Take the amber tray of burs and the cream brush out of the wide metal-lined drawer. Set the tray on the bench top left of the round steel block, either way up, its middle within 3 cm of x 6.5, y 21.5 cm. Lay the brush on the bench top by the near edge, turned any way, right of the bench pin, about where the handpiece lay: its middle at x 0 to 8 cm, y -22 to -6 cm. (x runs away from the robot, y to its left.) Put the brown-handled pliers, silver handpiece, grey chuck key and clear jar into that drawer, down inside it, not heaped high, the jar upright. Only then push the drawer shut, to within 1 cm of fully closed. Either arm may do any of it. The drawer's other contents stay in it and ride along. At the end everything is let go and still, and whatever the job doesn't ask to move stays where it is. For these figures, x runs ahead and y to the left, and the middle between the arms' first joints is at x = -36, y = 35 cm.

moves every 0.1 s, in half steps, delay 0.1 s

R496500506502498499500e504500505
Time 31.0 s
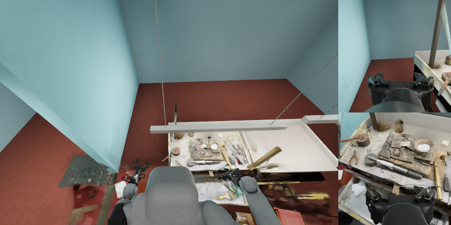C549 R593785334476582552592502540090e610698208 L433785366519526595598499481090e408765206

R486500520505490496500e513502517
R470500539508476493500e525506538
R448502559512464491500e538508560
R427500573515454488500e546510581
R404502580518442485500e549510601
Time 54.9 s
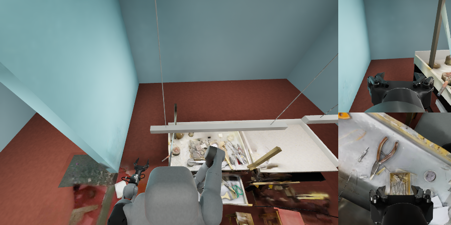C549 R549873319502600509413506451072e571713337 L433785366519526595598499481090e408765206

R496500501500500500460
R496500501500500500460
R496486501500500500460
R498474501500500500460
R496446501
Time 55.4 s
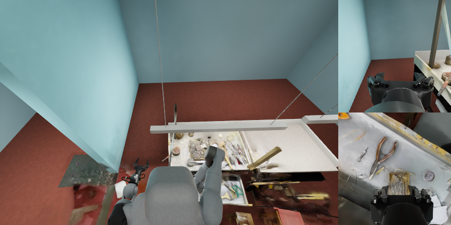C549 R547871319501600509413505451059e571710338 L433785366519526595598499481090e408765206

R498424501
R467412504
R440410506
R416408504
R414408505
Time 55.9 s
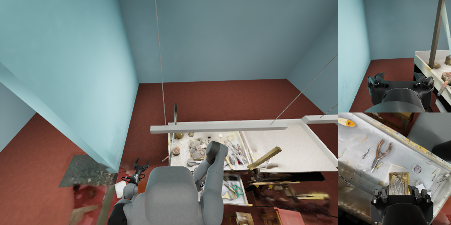C549 R539851319503600508413506452059e570695339 L433785366519526595598499481090e408765206

R416410504
R416410504
R414410505
R414410505
R423420506
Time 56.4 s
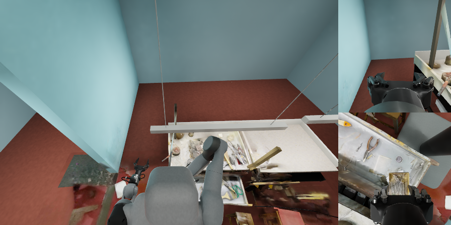C549 R519829319503600508413506452059e565681339 L433785366519526595598499481090e408765206

R434430506
R455450505e502482495
R467466504e511496496
R483484500
R494494500
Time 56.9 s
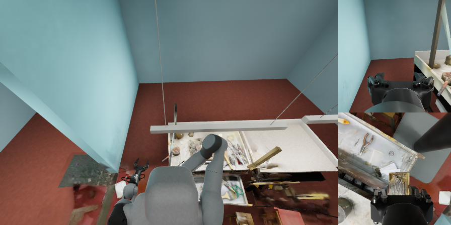C549 R509818320502600509413506451059e563675338 L433785366519526595598499481090e408765206

hold
hold
R499498520503510501490e514508497
R497494570503534501490e548524490
R502484628501564502490e584544479
R518470660498586505490e610556464
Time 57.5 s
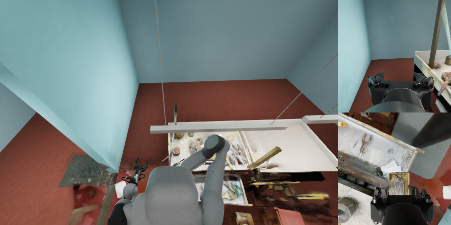C549 R509816331505600508405507471059e571679335 L433785366519526595598499481090e408765206

R540460654493592509490e614560452
R554460623489580511490e600552449
R545472579491552510490e567534462
R522488534496524506490e531516480
R507498508498506501490
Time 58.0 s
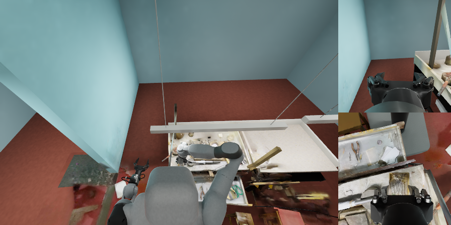C549 R517809356501600499403501525059e590688328 L433785366519526595598499481090e408765206

hold
hold
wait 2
R500510504
R499520509
R499526509
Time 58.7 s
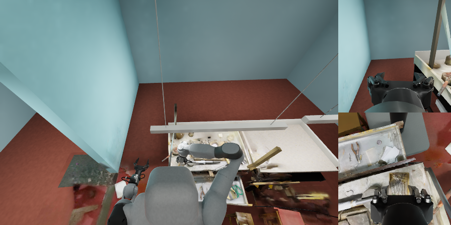C549 R517810357501600499403501525059e590690328 L433785366519526595598499481090e408765206

R499530509
R501530508
R502530510502500499490
R501528508
R500528506
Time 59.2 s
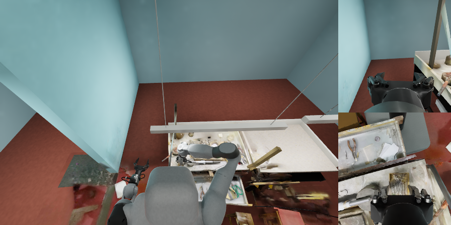C549 R516817359501600500403501525059e587693330 L433785366519526595598499481090e408765206

R501524504
R501520502
R500514500
R500510500
R500506500500500500515
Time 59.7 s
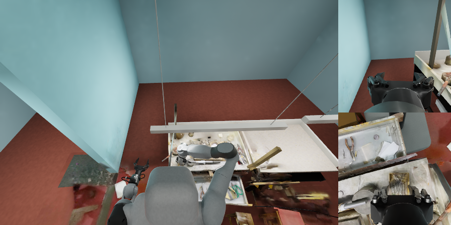C549 R516821360501600500403501525059e586695330 L433785366519526595598499481090e408765206

R503504501500502500515
R503488501501502502513
R504474499501500502505
R524448495500508500468
R543432490500518500467
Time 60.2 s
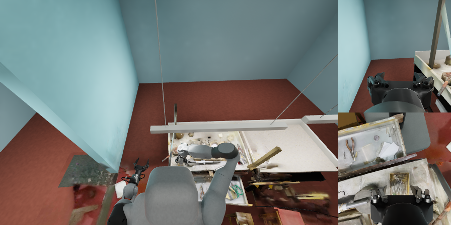C549 R518817358501600499404501527064e590693327 L433785366519526595598499481090e408765206

R561418487503526501476
R570410482503528501493
R566414483503526501500
R558424489503524501500
R542446492503516501500
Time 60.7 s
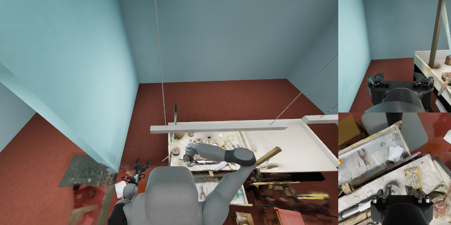C549 R532797354501600499412501547040e603685315 L433785366519526595598499481090e408765206

R528464496503510501500
R514482497500506500500
R506492500
hold
hold
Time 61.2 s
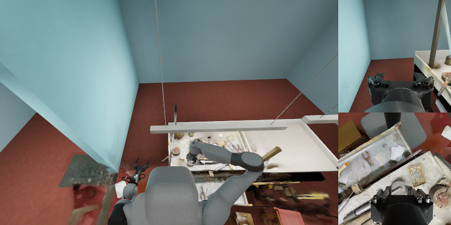C549 R536793353501600499414501551040e609686306 L433785366519526595598499481090e408765206

hold
R509504507501506504500e509512490
R535518523499518509500e528538468
R583540537499536513500e550570436
R647560536498554511500e565584400
R714574510497564508500e565578368
R767574475496568500500e558558349
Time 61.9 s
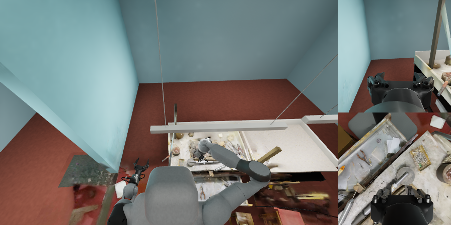C549 R560801361492600501434494575040e618696292 L433785366519526595598499481090e408765206

R785560440495566491500e542532353
R755540422493554488500e526510379
R670520435494534490500e513498422
R574508465498514494500e504498466
R517502489
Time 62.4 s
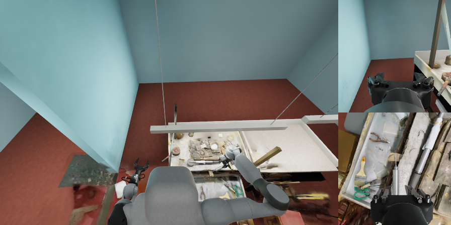C549 R609810350500600499466501594040e625702268 L433785366519526595598499481090e408765206

hold
hold
hold
R498510501
R499520503
R500526500
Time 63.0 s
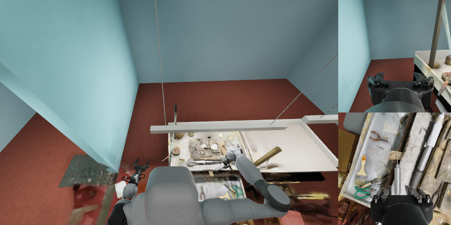C549 R609811350499600500465500594040e625702267 L433785366519526595598499481090e408765206

R500530500497498499500
R499530498
R497530499
R499528498
R499526498
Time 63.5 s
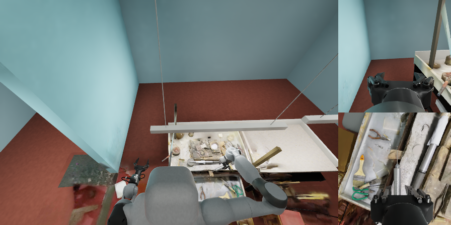C549 R609818350500600499465501594040e625703270 L433785366519526595598499481090e408765206

R499522498
R499518498
R499512498
R499510498
R500506500500500500460
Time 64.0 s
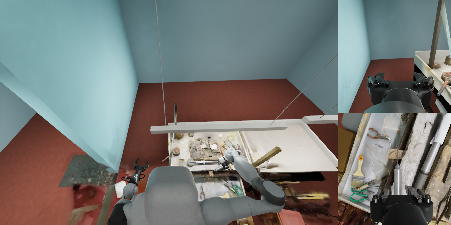C549 R609821350500600499465501594040e624703272 L433785366519526595598499481090e408765206

R502504499500500500460
R500502500500500500471
R499502498500500500479
R499492498500500500479
R499482498500500500479
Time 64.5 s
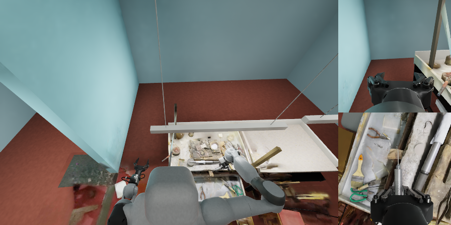C549 R609821350500600499465501594022e624703271 L433785366519526595598499481090e408765206

R502460499
R501442504
R498436501504496500490
R497436493506490500490
R498452490506492500490
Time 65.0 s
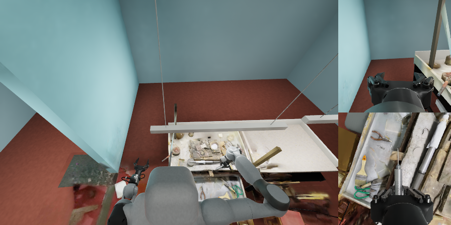C549 R608810348500600500461500592022e625702266 L433785366519526595598499481090e408765206

R499466492506494500490
R500484496
R502492499
R503496501
hold
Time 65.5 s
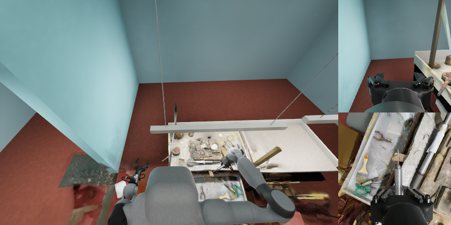C549 R608806347500600502459498591022e626700260 L433785366519526595598499481090e408765206

hold
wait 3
R506520459499496498490e501494470
R505558367500486496490e496476401
R482580286499480498490e486456345
R464562293497484503490e479454360
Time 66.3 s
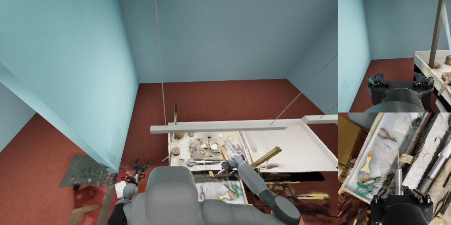C549 R608814328502600505449497586022e625698250 L433785366519526595598499481090e408765206

R472524389498494505490e485474427
R492504467
hold
hold
hold
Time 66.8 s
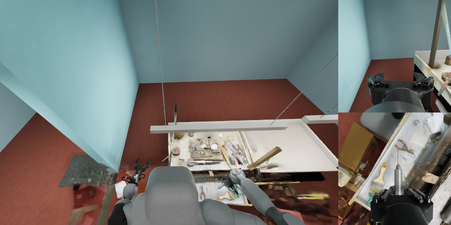C549 R605817314500600504447496585022e623694239 L433785366519526595598499481090e408765206

R496516501e503502514
R490556506e511508545
R484608504498494501490e517520588
R476650494496488501490e517534622
R475670480496482500490e509548640
R472672466497474497490e498560640
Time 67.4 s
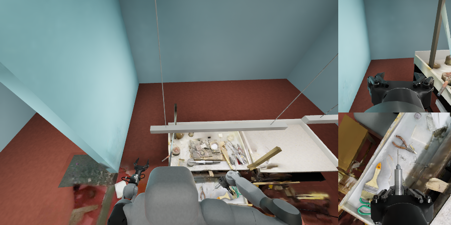C549 R602842317500600508443494582022e625699255 L433785366519526595598499481090e408765206

R468656456499470496490e487566627
R473622459499472496490e482556603
R481574479499480498490e485540566
R489532487498490501490e492518529
R497510493
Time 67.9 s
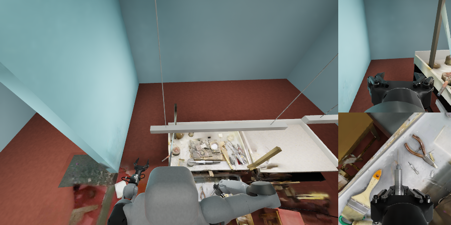C549 R597867310500600508429494570022e623709276 L433785366519526595598499481090e408765206

hold
hold
hold
hold
R499510503
R500518504
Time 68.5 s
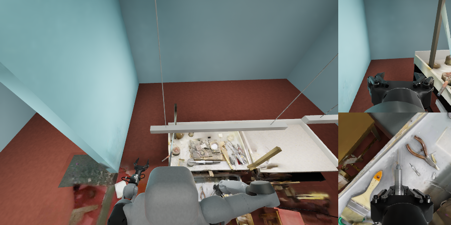C549 R597868310500600508429494570022e622710278 L433785366519526595598499481090e408765206

R499520503
R498520501
R500518500
R500516500
R501512497
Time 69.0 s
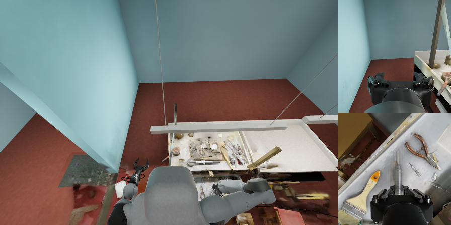C549 R597872311500600508429494570022e621713281 L433785366519526595598499481090e408765206

R501508497
R501504497502500499515
R501504497502500499515
R502492495499500498513
R502478495
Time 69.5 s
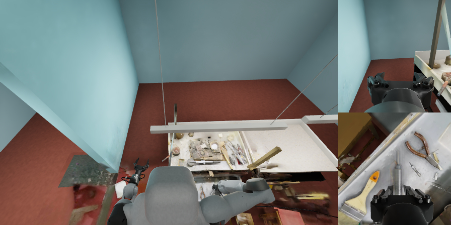C549 R597873311500600508429494570035e622712280 L433785366519526595598499481090e408765206

R514460491500506500505
R526450484501512502505
R531458482500512500500
R525470486500510500500
R512484493
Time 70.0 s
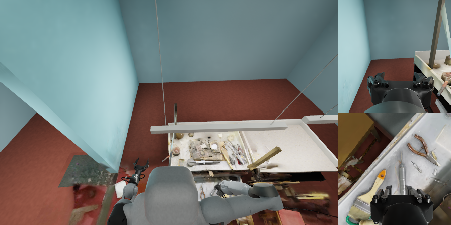C549 R601864308500600508433494574039e624707273 L433785366519526595598499481090e408765206

R508494499
hold
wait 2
R506500493500506500500e500498496
R524500478499522503500e503494486
R545502461498542505500e503488475
